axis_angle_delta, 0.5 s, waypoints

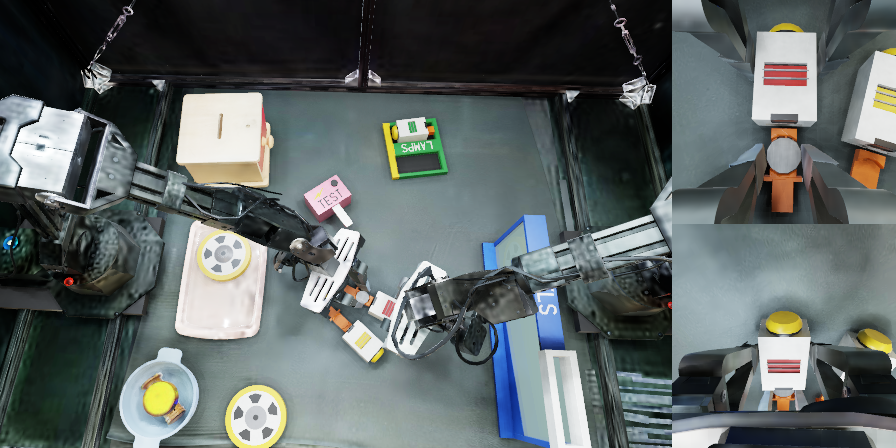R -70 -65 24, 7 16 -98, -91 42 1, 40. L -43 -5 17, -20 -46 -87, -91 40 0, 23. Camera -201 28 784, 36 2 -93, 4 -100 -1

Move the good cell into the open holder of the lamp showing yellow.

right position: 0.0 0.1 0.0; rotation: 0.70 -0.29 0.66 0.1; gripper: 0.0
left position: -1.4 2.9 3.5; rotation: 0.47 -0.33 -0.82 9.8; gripper: 0.0
